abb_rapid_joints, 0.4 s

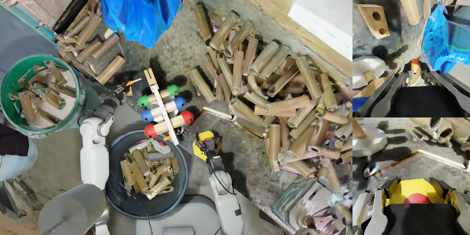R joints -68 77 18 97 14 -35 4, 541 -158 6, 77 12 -63, 16 -99 1, 85. L joints 21 -70 -17 -65 -139 0 -52, 777 217 191, 73 -39 -56, 67 25 70, 16. Camera 518 -3 1321, 8 0 -100, -2 -100 0
T_ROB_R: MoveAbsJ [-67.8,77.0,18.0,97.1,13.8,-35.0,4.4], vmax, fine, tool0;
T_ROB_R: g_MoveTo 85.1;
T_ROB_L: MoveAbsJ [21.3,-69.5,-17.5,-65.1,-139.4,-0.3,-51.5], vmax, fine, tool0;
T_ROB_L: g_MoveTo 16.0;

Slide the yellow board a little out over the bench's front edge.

T_ROB_R: MoveAbsJ [-69.3,74.4,11.3,97.8,11.8,-30.0,12.7], vmax, fine, tool0;
T_ROB_R: g_MoveTo 85.7;
T_ROB_L: g_MoveTo 0.0;
